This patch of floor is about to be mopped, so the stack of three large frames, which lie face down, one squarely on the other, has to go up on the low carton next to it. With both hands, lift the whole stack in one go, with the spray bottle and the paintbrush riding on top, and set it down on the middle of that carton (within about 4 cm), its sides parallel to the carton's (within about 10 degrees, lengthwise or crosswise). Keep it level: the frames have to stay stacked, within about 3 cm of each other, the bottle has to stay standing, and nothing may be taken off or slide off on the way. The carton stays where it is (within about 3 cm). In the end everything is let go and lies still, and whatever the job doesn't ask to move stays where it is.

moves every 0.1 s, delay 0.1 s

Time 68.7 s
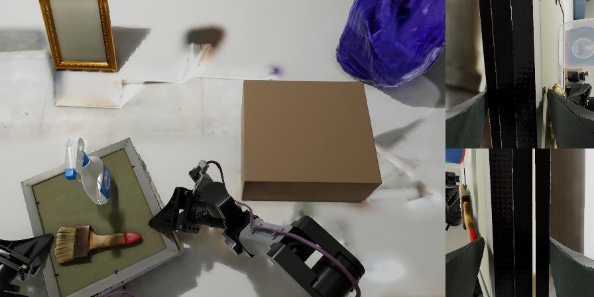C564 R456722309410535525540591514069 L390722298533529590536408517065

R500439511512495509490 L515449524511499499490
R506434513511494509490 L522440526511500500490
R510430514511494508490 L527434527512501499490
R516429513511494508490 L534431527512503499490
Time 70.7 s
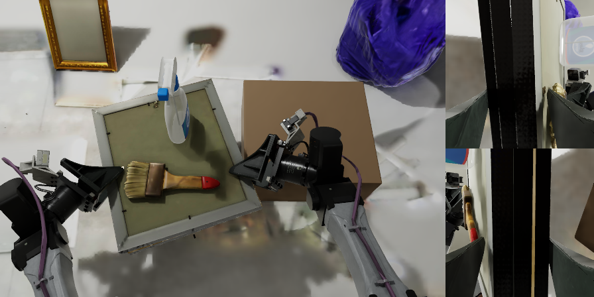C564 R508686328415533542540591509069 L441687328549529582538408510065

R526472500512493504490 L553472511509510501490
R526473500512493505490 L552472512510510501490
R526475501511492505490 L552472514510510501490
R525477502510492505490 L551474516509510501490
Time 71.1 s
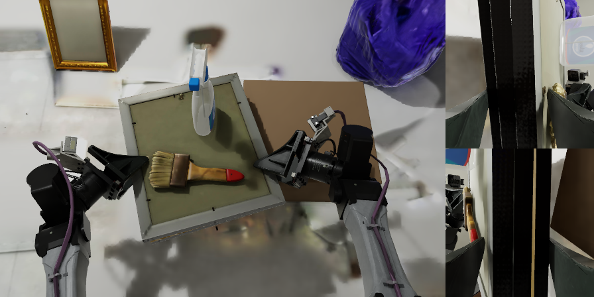C564 R519685330418532547540591509069 L453685333552528581538408508065

R525480504510492505490 L551475518509509501490
R513479501510491506490 L538473513510508502490
R512476502512490506490 L538466515513508502490
R515473503512490507490 L542461519515509502490
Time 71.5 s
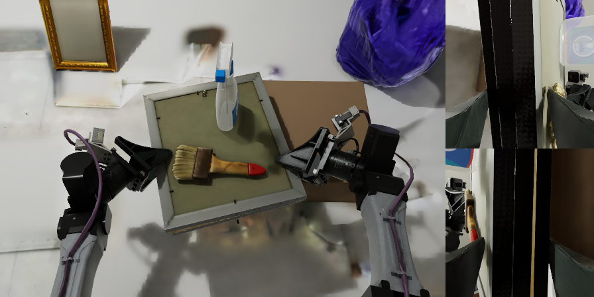C564 R531686333421534552542591504069 L464688337555531577536407511065

R522473506513491507490 L549458524516510502490
R512474503513490507490 L538459519516509503490
R512474504513490508490 L538458519516509503490
R515474506514491508490 L542457521517509502490
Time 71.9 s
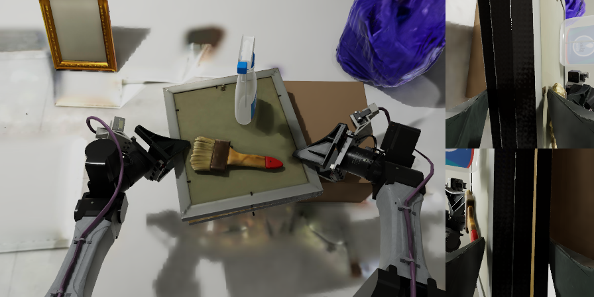C564 R540685336424534555542591502068 L474688343559531575536407510065

R522474508515493508490 L549456526518509502490
R512474504514491508490 L538457519517508502490
R512474505514491507490 L538457518517508501490
R515474508514492507490 L541456521517508501490
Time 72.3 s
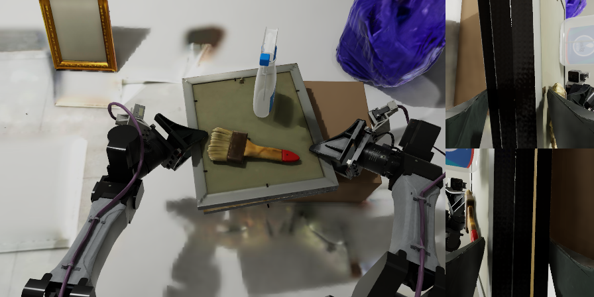C564 R550685339426534558542591501068 L484688349562531572536407508065

R519474510515494508490 L546455524517509501490
R522474510515494508490 L549455525518509500490
R522474510515495507490 L550455524518509500490
R518474510516494507490 L545455521517508499490
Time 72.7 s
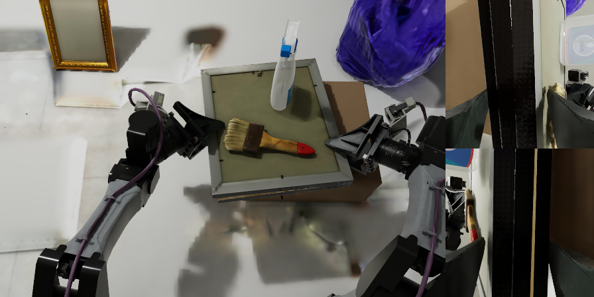C564 R560685342429534561542591499068 L494688356566531568537407506065

R518475509515495508490 L545454519517507499490
R520475510515495507490 L547454519517507499490
R524476510515496507490 L551455519517507499490
R525478510515496507490 L552456517516507498490
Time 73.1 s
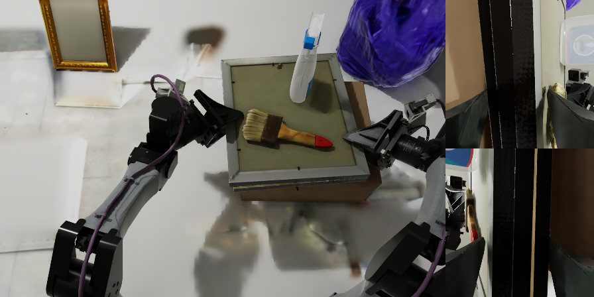C564 R570684345432534565543590498068 L505687362570530565537407503065

R523481511514495507490 L549459514515506498490
R522483512513495507490 L547461512514505498490
R516484512512495507490 L540462510513504498490
R510483511512495507490 L534462507512503498490
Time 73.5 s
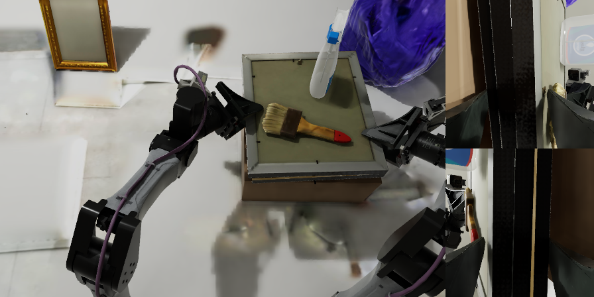C564 R581686348433535566542590495068 L517689367572531562537407503065

R502483509511495507490 L525463505511503498490
R497484507510495507490 L520466504510503498490
R495488506508495506490 L518472503508503498490
R495491506507495506490 L517475502508503498490
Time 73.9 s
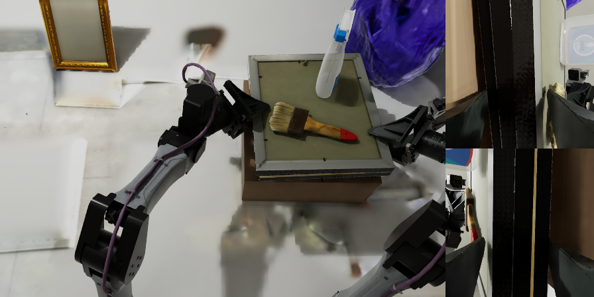C564 R584687349433537565542590492068 L520691368572533561538408506065

R494491506508496506490 L516474503509503498490
R494491506508496506490 L515475503509503498490
R494493506507496506490 L515478503509502499490
R494495506507496505490 L515480503508502499490
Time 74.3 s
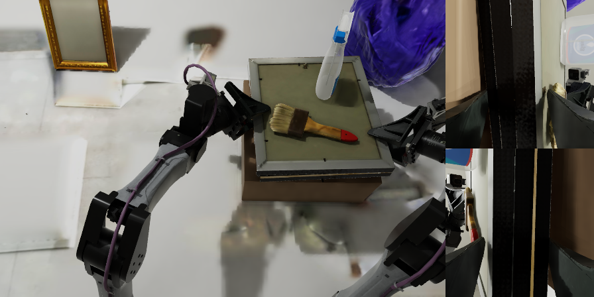C564 R584689349433538564542590490068 L521692368572535560538408508065

R494496505506496505490 L514482503508502499490
R494496505506497505490 L514482503508502499490
R494498505506497505490 L514485503507502499490
R494501505505497505490 L514488503507502500490
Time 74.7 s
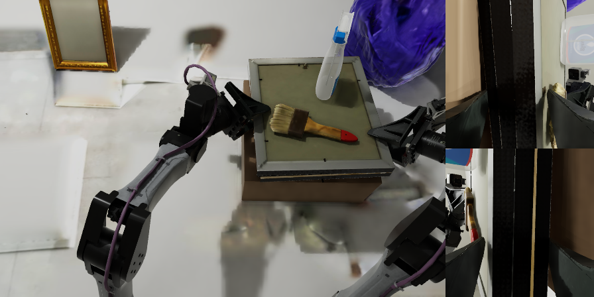C564 R585689349433538563542590491068 L521693368572535560538408508065

R493501504504497505490 L514488502506502500490
R493501503504497505490 L513488502506502500490
R493501503504497505490 L513487502506502500490
R493501503504497506490 L513487502506502500490
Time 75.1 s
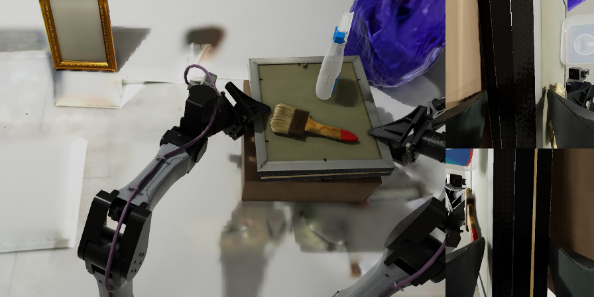C564 R585689350433538564542590491068 L521693368572534560537408508065

R493501503504497506490 L513487502507502500490
R493501503503497506490 L513487502507502500490
R493501503503497506490 L513487502506502500490
R493501503504497506490 L513487502506502500490
R493501503503497506490 L513487502506502500490
R493501503503497506490 L513487502507502500490
R493501503504497506490 L513487502506502500490
R493501503504496506490 L512487502506502500490
R492501502503496506490 L512487502506501500490
R492501503504496505490 L512487501506501500490
R493499503504497505490 L512486501506501500490
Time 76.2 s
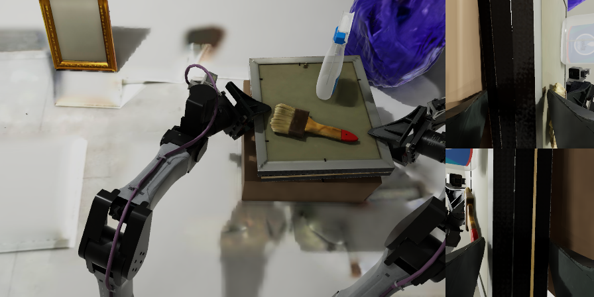C564 R585689350433537564542590492068 L521693369573534560538408507065

R492499503504497505490 L512486501506501500490
R492499503504497505490 L512486501506501500490
R493503502503497506490 L511489502506501501490
R494506502502497506490 L511492502505501502490
R495510501502497506490 L509496502505500503504
R496514501502497506490 L508499502504500504500
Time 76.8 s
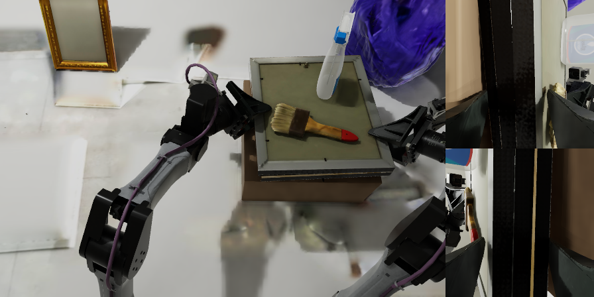C564 R585690350433537564542590492068 L521693369573534560538408507065

R496512501502497505514 L506498503504499504514
R496511500502497504500 L505497505504499504505
R497507500500499504513 L501493508504497503515
R498504499498500505500 L497493511503495502509
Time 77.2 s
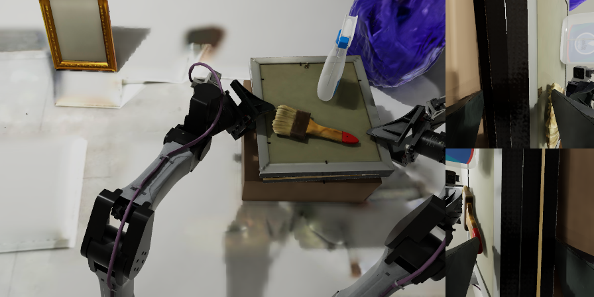C564 R585691351433537564546589496082 L523693369572536560541409505076

R499502498497501507500 L494493512502495502510
R500501497497501507500 L491496513502494502500
R501501497497501507500 L489496513502494501500
R502501498498501507500 L488497513502494501500
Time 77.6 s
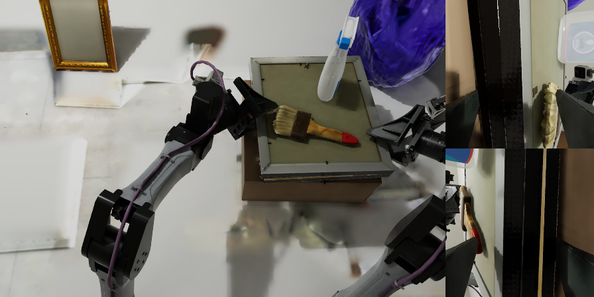C564 R586692351433538564547588497085 L523692369571536560543410504086

R503501497498501507500 L487497512502495501500
R506501497498501507500 L485497512502495501500
R509501496498502507500 L482497512502495501500
R512501497499502507500 L479497512502494501500
